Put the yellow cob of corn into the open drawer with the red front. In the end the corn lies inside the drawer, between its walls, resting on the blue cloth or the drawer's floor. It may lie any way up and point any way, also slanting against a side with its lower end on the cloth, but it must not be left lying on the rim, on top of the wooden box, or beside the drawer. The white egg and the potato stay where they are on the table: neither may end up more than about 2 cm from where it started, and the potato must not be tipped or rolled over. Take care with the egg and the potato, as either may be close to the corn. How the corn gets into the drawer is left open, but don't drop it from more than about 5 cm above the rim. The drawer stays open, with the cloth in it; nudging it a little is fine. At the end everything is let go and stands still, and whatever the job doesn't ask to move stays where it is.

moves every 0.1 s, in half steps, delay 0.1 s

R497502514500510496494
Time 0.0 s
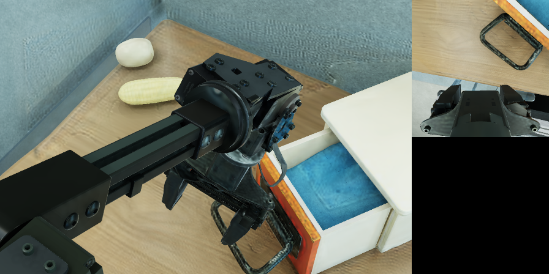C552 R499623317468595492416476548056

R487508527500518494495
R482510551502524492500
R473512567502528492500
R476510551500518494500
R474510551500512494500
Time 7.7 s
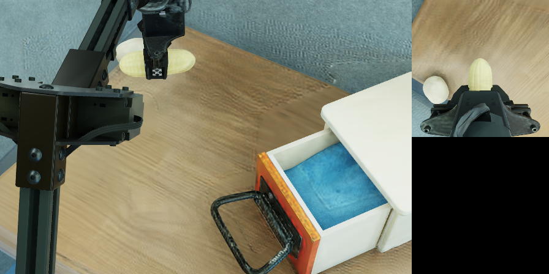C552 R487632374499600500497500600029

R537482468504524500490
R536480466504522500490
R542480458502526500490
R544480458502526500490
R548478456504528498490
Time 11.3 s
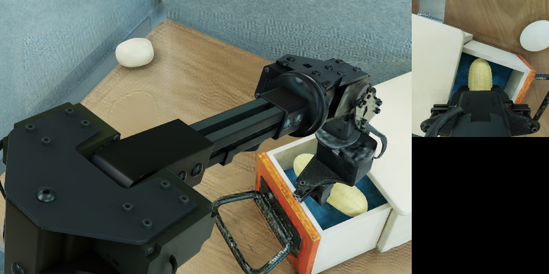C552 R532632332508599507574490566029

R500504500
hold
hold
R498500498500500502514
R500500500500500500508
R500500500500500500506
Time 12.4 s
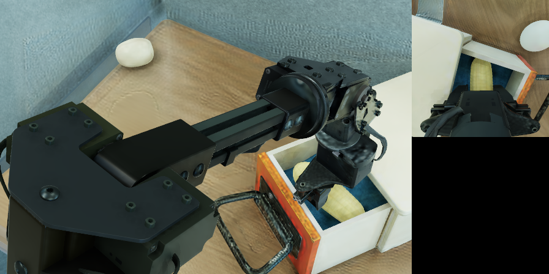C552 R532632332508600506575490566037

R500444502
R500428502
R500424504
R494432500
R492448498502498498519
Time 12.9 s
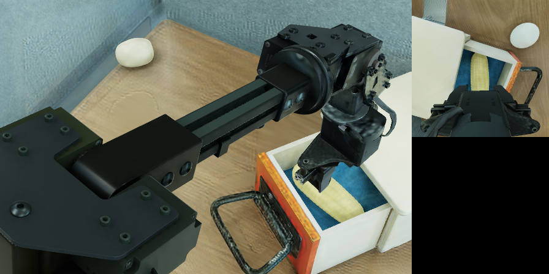C552 R531621330505600504576493565037

R490460498502498498519
R494474500502498498510
R498482502
R500490502
R500490502
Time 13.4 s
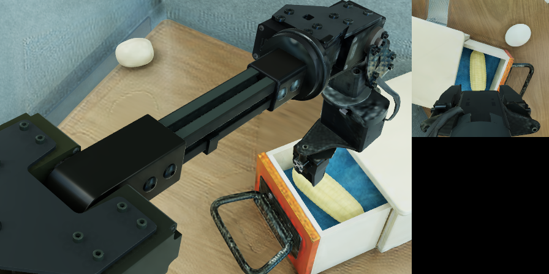C552 R530616329506600504576493565055

R498490502
R498490502
R500494502
R500496502
hold
hold
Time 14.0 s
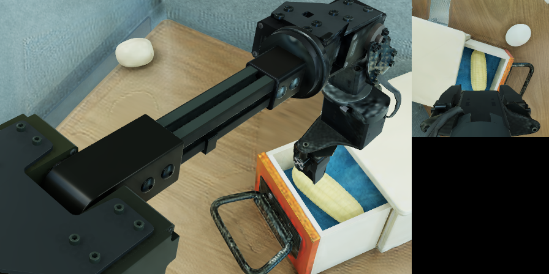C552 R530615330506600505576492565055

hold
hold
hold
hold
hold
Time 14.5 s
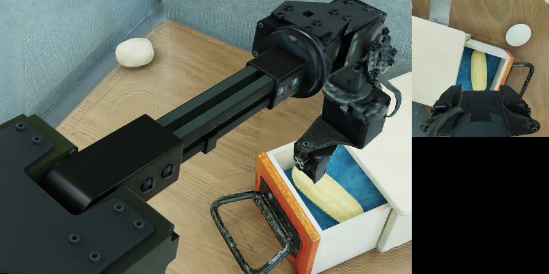C552 R530615330506600505576492565055

hold
hold
hold
hold
hold
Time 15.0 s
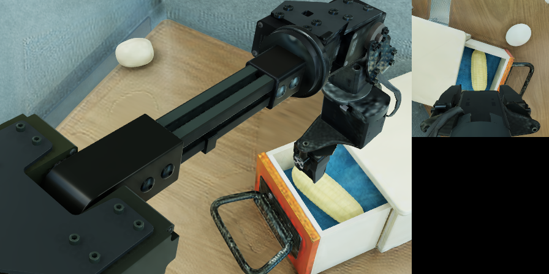C552 R530615330506600505576492565055

done
